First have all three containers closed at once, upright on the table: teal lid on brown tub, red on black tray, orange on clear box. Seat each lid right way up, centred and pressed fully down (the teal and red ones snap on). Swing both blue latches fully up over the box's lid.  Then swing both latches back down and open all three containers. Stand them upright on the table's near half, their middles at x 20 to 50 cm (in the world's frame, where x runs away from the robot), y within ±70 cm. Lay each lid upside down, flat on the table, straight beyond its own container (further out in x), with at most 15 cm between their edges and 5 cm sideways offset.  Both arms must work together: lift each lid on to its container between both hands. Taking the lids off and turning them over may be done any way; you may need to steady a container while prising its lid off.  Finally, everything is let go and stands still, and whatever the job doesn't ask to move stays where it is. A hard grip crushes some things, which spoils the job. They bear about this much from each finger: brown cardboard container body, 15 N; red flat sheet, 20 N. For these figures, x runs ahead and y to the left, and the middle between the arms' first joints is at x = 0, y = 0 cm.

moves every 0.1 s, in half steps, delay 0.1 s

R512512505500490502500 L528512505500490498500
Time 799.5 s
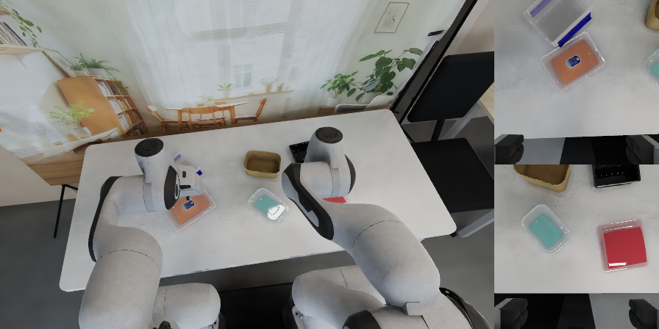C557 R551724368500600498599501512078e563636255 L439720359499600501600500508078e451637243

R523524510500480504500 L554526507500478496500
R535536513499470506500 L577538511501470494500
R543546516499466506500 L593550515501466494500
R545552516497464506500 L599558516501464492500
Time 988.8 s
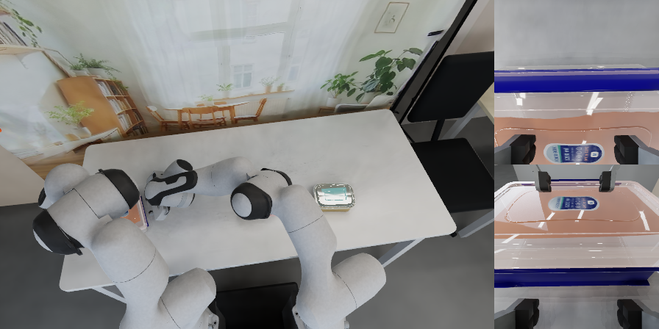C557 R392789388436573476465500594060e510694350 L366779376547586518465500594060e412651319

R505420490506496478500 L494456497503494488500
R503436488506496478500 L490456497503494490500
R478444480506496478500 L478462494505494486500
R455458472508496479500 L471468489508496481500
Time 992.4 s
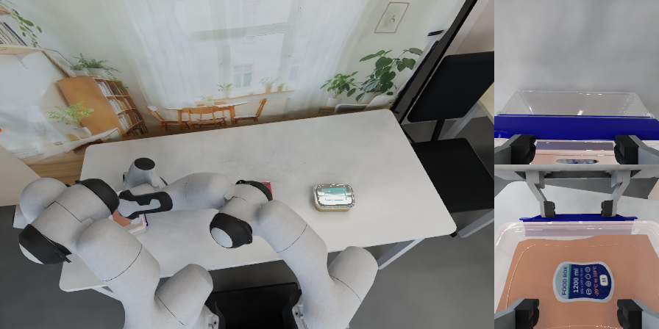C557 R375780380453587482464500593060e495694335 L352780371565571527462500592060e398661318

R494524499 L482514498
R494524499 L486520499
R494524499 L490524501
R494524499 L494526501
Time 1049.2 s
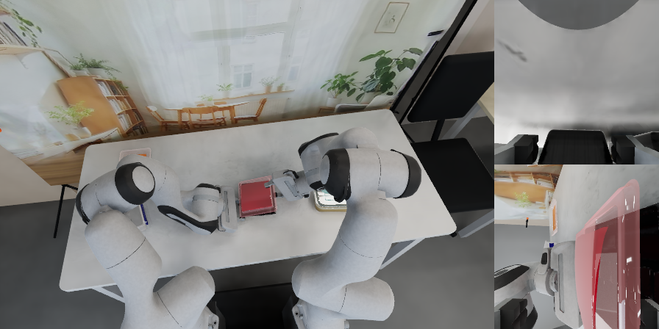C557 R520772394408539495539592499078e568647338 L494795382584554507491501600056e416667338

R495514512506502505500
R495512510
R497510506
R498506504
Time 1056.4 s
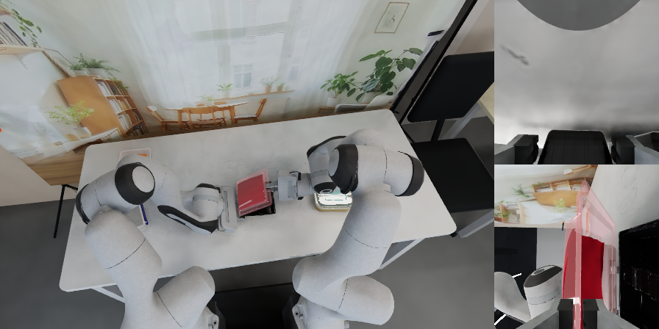C557 R517767395401510497509600501007e576655344 L494795382583555508490501600055e415667338

R504496498
R502496498
R502496498
R500496498
R500496498
R500496498
R500496498
R502496498
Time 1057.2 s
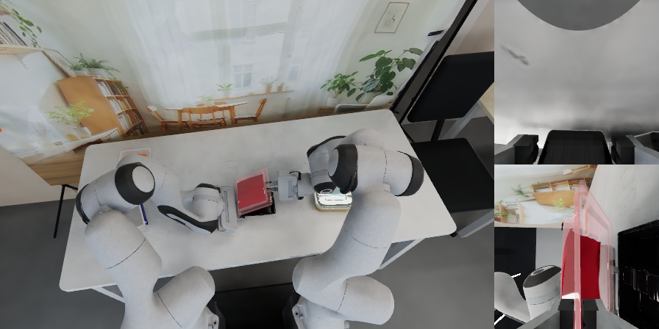C557 R517767395401510497510599501006e575655344 L494795382583555508490501600055e415667338

R500498498
R500498496
R500500496
R500500496
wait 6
L502500498500502498520
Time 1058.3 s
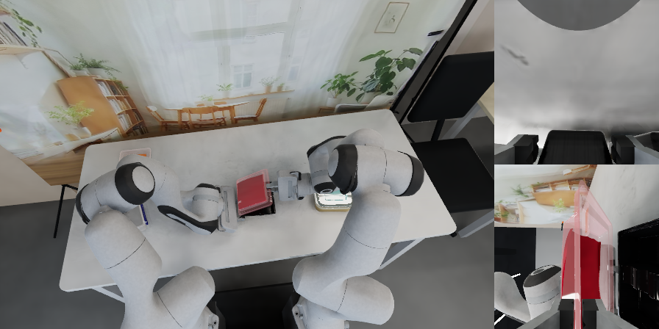C557 R517767395401510497510599501006e575654344 L494795382583555508490501600055e415667338

L502500498500502498520
L502500498500502498520
hold
L503496506
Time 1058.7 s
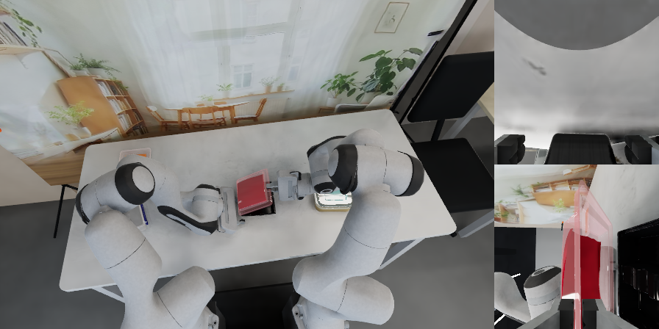C557 R517767395401510497510599501006e575654344 L493796381583555507491501600076e415667338

L503496508
L503496508
L503496508
L503496506
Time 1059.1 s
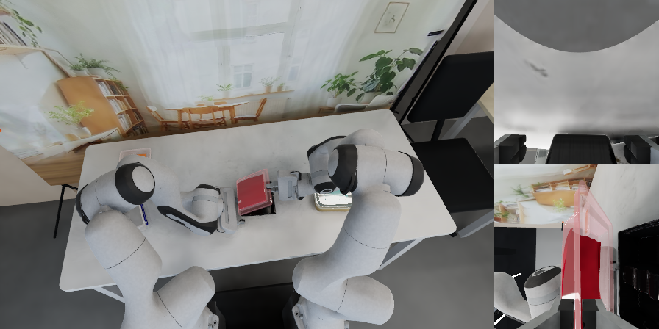C557 R517767395401510497510599501006e575654344 L493796381583555507491501600075e415667338

L488494503500500504500
L470494499499500512500
L452494495498500518500
L440492494498500522500
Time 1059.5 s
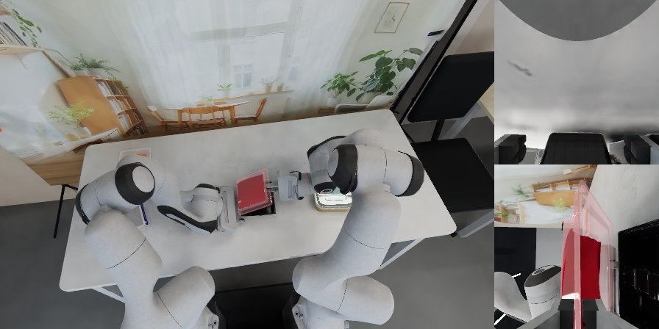C557 R517767395401510497510599501006e575654344 L492796382583555508491500600075e416667337

L435490488496500526500
L435488484493500527500
R498498500 L451458483492500521500
R496496500 L469430483492500517500
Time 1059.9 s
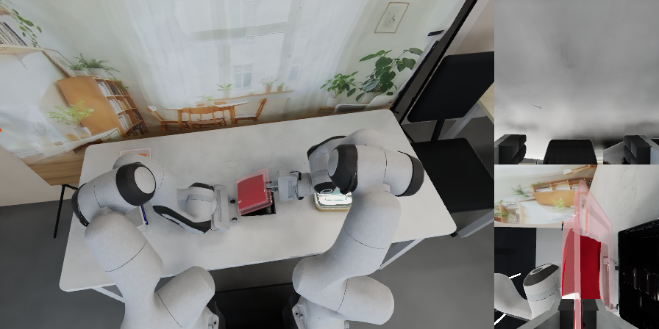C557 R517767395401510497510599501006e575654344 L484795383578562508492498600075e418662334

R496494500 L483404484493498511500
R496494500 L492414481493498509500
R492494499 L480412480493498509500
R490492499 L464412480493498511500
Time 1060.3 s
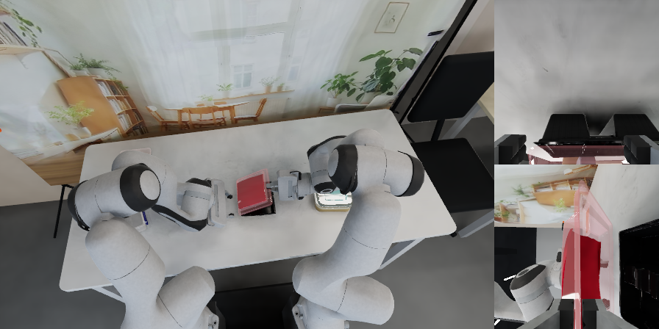C557 R517767395401510497510600501006e575654344 L482787384576564508492498600075e422653329

R490492499 L458422480493498509500
R488492501 L435442486493498513490
R486492501 L417464486492496517490
R486492501 L400480490492496519500
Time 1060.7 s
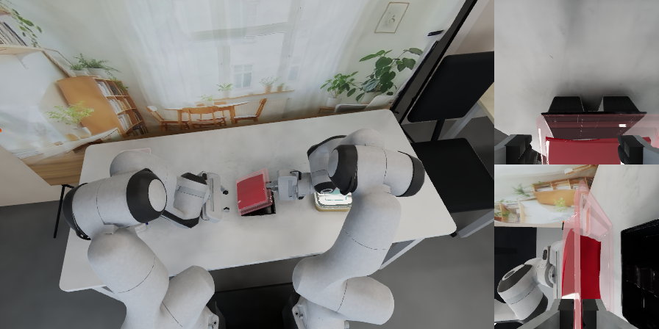C557 R517766395401510496510600501006e575653343 L478776385574567507493497600066e429644320

R486494501 L419490488493496513505
R486494503 L418490492493496513491
R486494503 L416492494493496513491
R484492502 L408490499492496517500
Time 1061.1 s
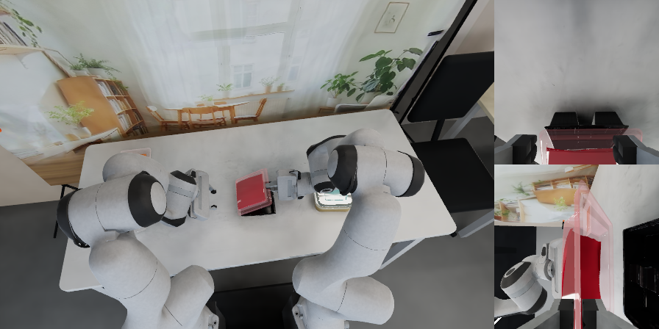C557 R516765394401510496510599501006e574653342 L464774386568573507493497600053e430641315

R485494505 L426488501493494513506
R485492505 L423486505493494511488
R484492504 L421486506493494513488
R484490504 L409486509493494515500
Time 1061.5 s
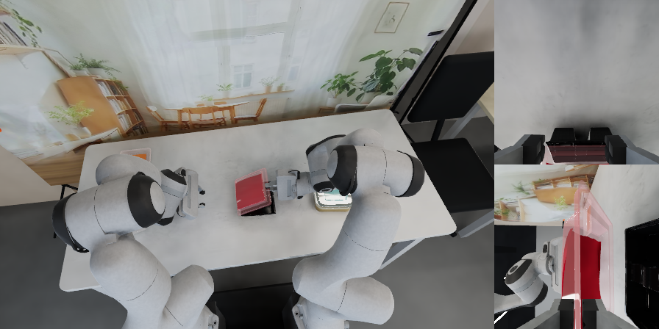C557 R515764394401510495510599501006e574653342 L454774386563577506493498600046e429640314

R484492504 L427486507493494511507
R484490504 L423486507493494511500
R484490504 L419488506495496512500
R483488506 L409488509495496514500
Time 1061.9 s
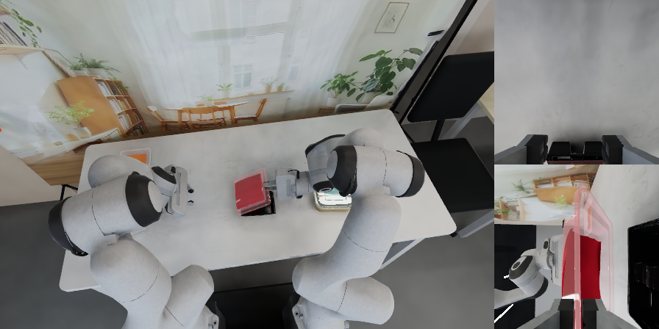C557 R515763394401510495510599501006e574652342 L441773389557582506493498600041e428640313

R485490507 L427488507495494512500
R485488507 L425488507493494511500
R485486507 L423488509493494511500
R485482507 L411488510493494513500
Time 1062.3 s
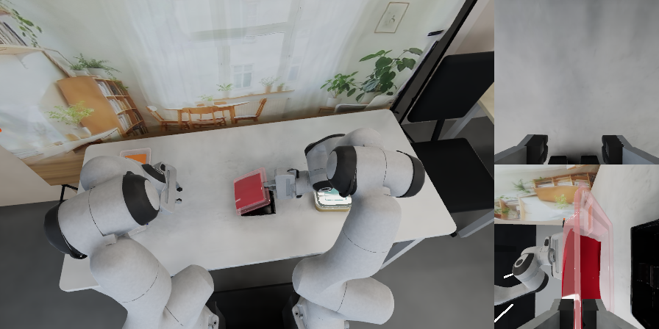C557 R514762394401510494510599501006e573651341 L429772390551586505494498600041e426641312

R487484507 L429492509495494512500
R487482507 L427494511495494512500
R489482507 L422496513495494512500
R489482505 L416496514493494511500
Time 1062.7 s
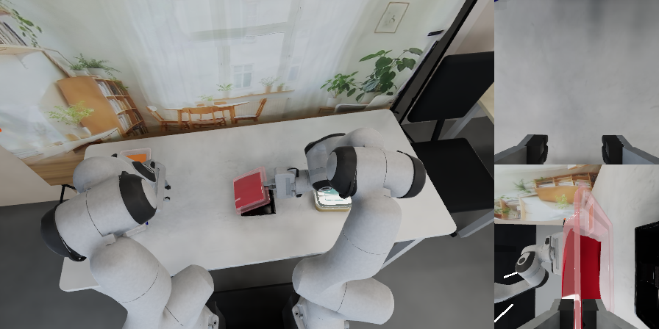C557 R514760394401511494511599501006e573650340 L417770392545589505494498600041e425641312

R489484505 L428500513493494509500
R489486505 L437502512493494507500
R489486507 L447506513495494508500
R487488507 L453506512495494506500
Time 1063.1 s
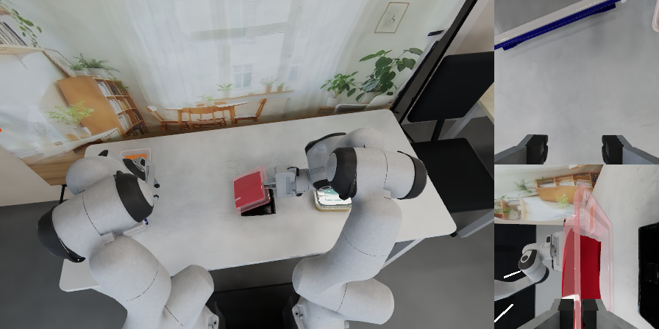C557 R514759394401511494511599501006e572649338 L406769393539592504494498600041e423641312

R487488507 L459506510495494506500
R489490507 L465504509494494503500
R489490507 L471504509494494503500
R489492507 L473504507496494504500
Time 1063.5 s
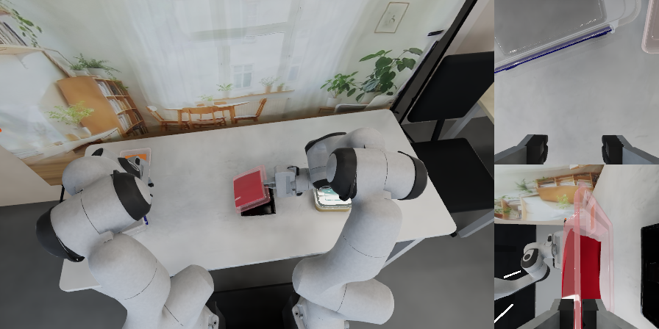C557 R514757394401511494511599501006e572648337 L400769394537593504494498600041e422642313

R489492507 L475504508496494504500
R489492507 L477506506496494504500
R489492507 L477506506496494502500
R489492507 L483506506496494502500
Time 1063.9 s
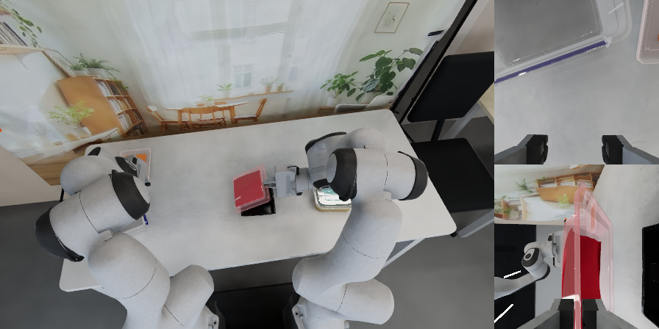C557 R514757394401511494511599501006e572648337 L397768395535594504494498600041e421643313

R489494507 L489506505496494502500
R489494507 L494506503494494499500
R489496507 L496506504494494499500
R491498505 L496504502494494499500
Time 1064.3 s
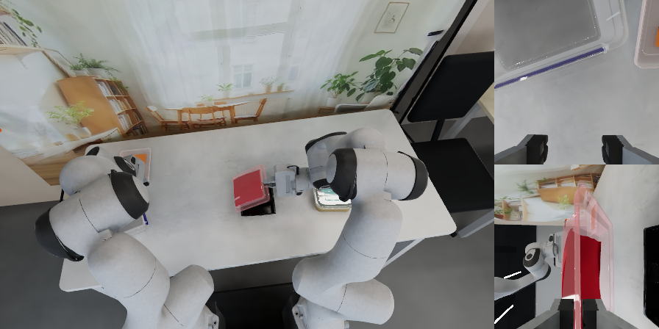C557 R513756394401510495510599501006e571647337 L396769395534594504494498600041e420643313

R496500504 L496504502496494500500
L498504502496494500500
L500504502
hold
